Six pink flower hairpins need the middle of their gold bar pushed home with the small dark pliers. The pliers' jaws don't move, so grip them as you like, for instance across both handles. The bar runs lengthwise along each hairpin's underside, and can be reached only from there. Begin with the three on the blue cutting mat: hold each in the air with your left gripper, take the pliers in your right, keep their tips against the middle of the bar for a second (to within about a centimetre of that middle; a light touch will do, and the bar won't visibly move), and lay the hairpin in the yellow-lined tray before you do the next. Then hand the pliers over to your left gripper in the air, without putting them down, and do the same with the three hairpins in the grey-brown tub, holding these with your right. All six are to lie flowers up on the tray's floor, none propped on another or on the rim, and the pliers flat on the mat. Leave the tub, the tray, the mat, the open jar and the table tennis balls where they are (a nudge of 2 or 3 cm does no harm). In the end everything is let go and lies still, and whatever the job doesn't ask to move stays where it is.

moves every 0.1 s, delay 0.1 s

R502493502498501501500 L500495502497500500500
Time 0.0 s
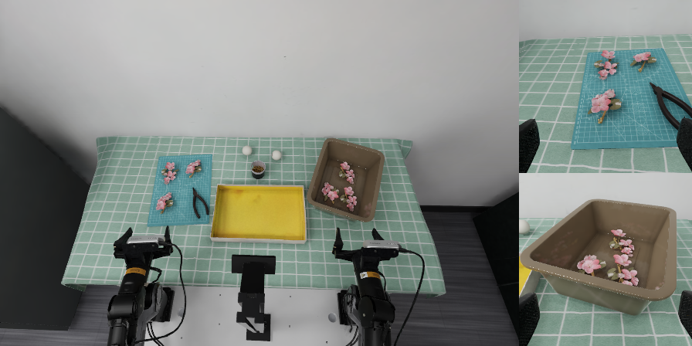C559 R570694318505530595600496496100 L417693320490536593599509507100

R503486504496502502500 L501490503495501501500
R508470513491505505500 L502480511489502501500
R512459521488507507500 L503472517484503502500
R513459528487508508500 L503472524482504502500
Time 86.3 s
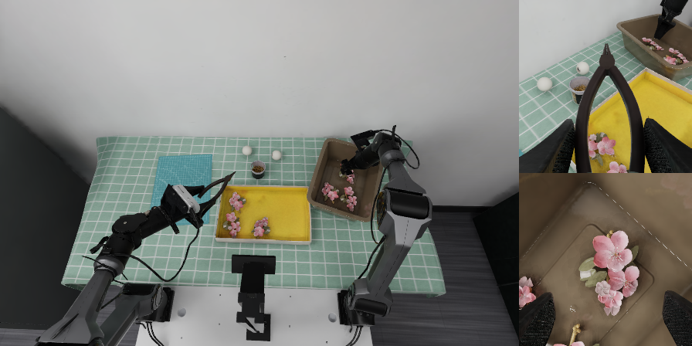C559 R583712384488596524593502537077 L463672337568539562568500426049

R499521506
R498523508
R498521508501499499500
R497518507
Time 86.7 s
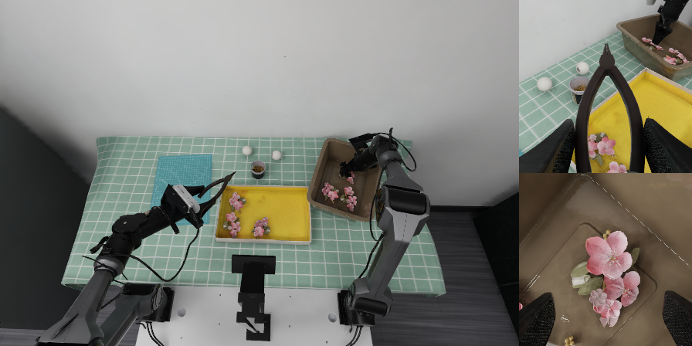C559 R584719385489597523593502537077 L463672337568539562568500426049

R496515506
R496510505
R496508504
R495508504
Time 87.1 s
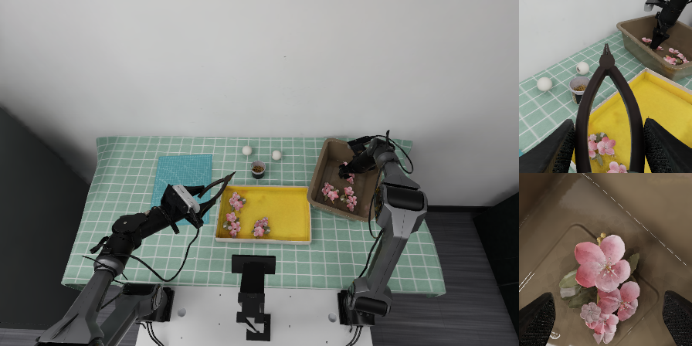C559 R584723386489597523593502537077 L463672337568539562568500426049

R495509504
R494510505
R494509504
R495506504
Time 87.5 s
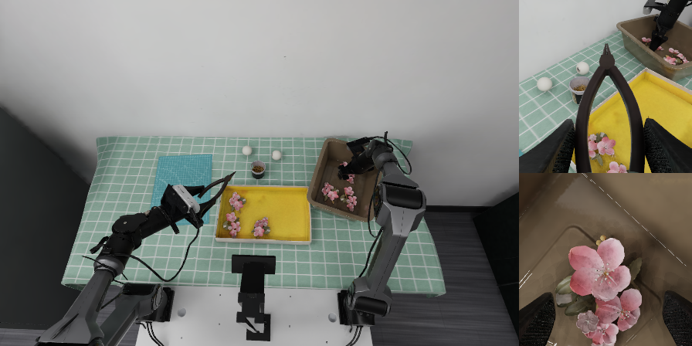C559 R584726386489597523593501537077 L463672337568539562568500426049

R495503503
R495501503
R495501503
R495501503
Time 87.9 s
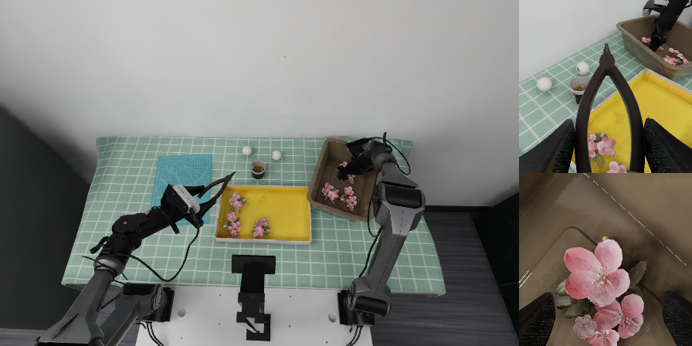C559 R584727387490597523593501537077 L463672337568539562568500426049

R495501503
R496501502
R498501501
hold
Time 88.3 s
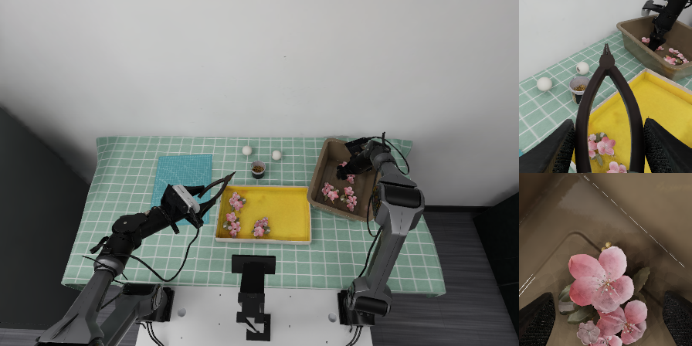C559 R583727387489597524593501537077 L463672337568539562568500426049

hold
hold
hold
R500500499500500500468
R500500500500500500468
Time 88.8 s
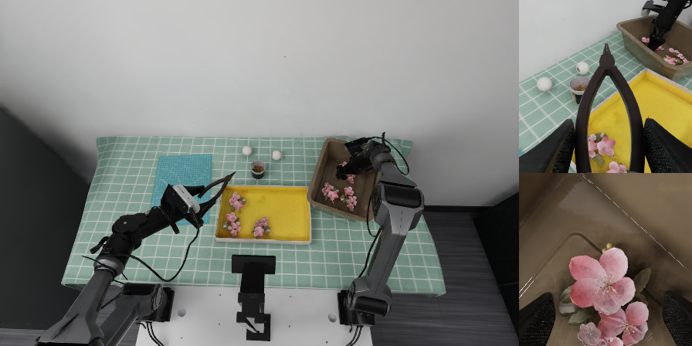C559 R583727387489597524593501537071 L463672337568539562568500426049

R500500500500500500482
R500499500500500500487
R500499500500500500487
R500499500500500500487
R500492500
R500484500
R500470500
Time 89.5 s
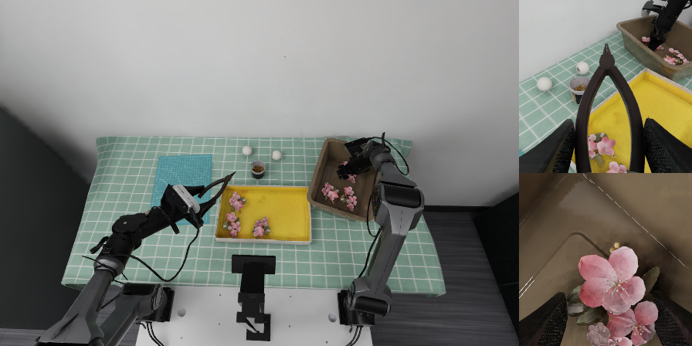C559 R583727387489597524593501537060 L463672337568539562568500426049

R500456500
R500451501
R492452497500502503490
R484455493499503506490
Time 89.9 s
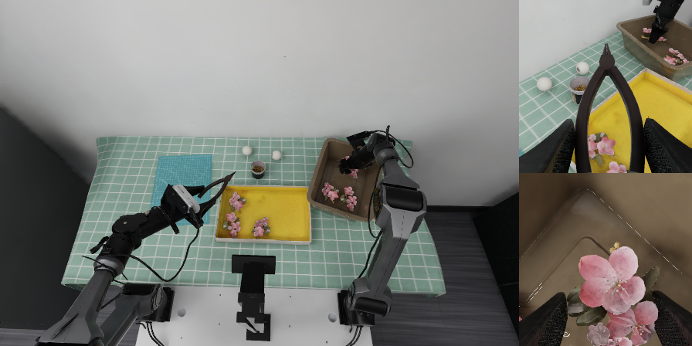C559 R582717388488597523593502538060 L463672337568539562568500426049

R484465492499502506490
R474474490498503509490
R466480487498504512490
R461484484497505514490
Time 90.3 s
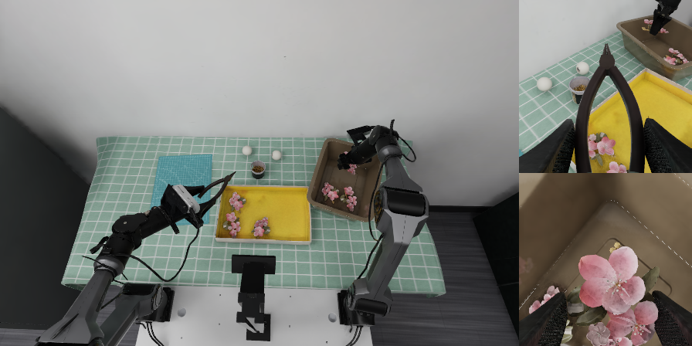C559 R576708385482596522593510535060 L463672337568539562568500426049

R458486481496506515490
R458487479496506515490
R459486479495506515490
R459485479495506516490
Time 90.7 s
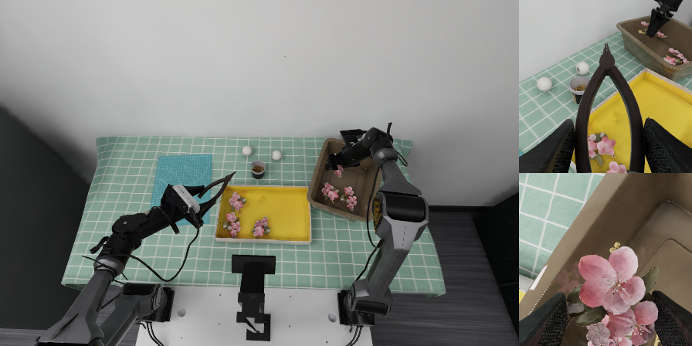C559 R563705381468593521592525529060 L463672337568539562568500426049

R459484478495507516490
R461485478495506515490
R462484477494506516490
R462482477494506516490
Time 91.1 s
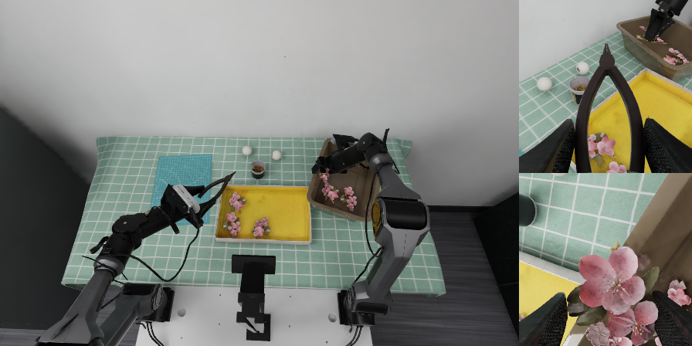C559 R550703374455587518589542520060 L463672337568539562568500426049

R465482479494506515490
R464481477493506515490
R464481475492507516490
R468482477493506515490
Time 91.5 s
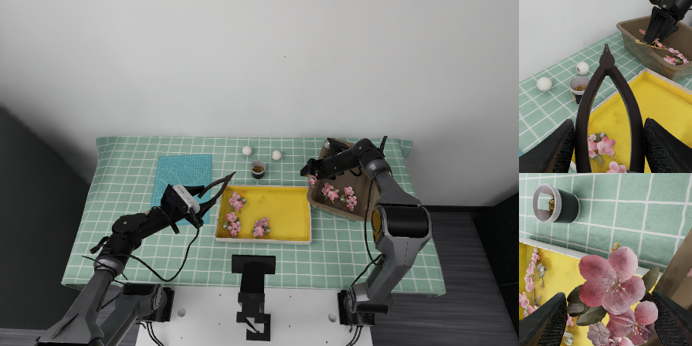C559 R538699368442580517582557511060 L463672337568539562568500426049

R468481476492506515490 L502501497500502500490
R467479475492506516490 L504503493500504500490
R472481478493505514490 L504503493500504500490
R471480476492506515490 L508505484499509501490
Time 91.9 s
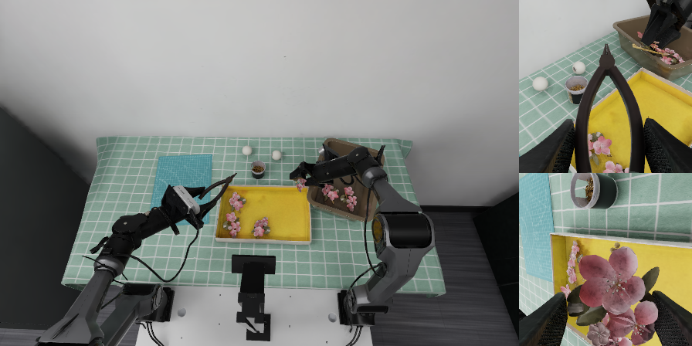C559 R528695361432571516572569500060 L464673336569539560566498425049

R470478474490507516490 L512507476499513501490
R476481478492505513490 L512507478499513501490
R476479478491506514490 L512509473498515501490
R474477474489507516490 L513509469498517500490
